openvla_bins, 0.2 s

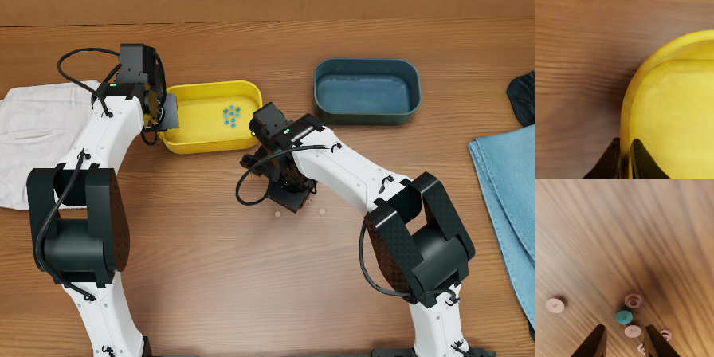R 52 32 926, 2 36 93, 52 -80 29, 21. L -222 -123 959, -4 -3 100, 99 -10 3, 4. Camera 905, 0 -35 -94

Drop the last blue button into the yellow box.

128 129 132 128 129 129 58 128 128 128 128 128 128 3
